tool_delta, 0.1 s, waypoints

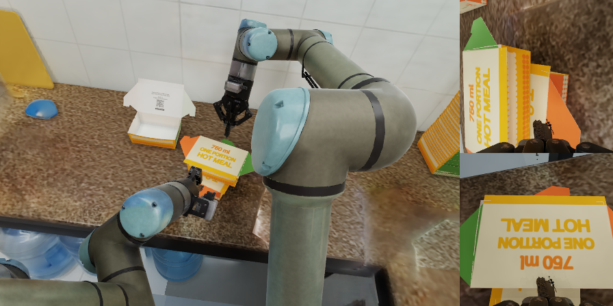R 47 617 635, -16 88 -44, -94 0 35, 0. L -30 641 437, 25 70 67, -24 71 -66, 1. Camera 772, 7 75 66, 100 -9 0

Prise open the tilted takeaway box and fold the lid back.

R500500500500500500500 L502488536499500500499
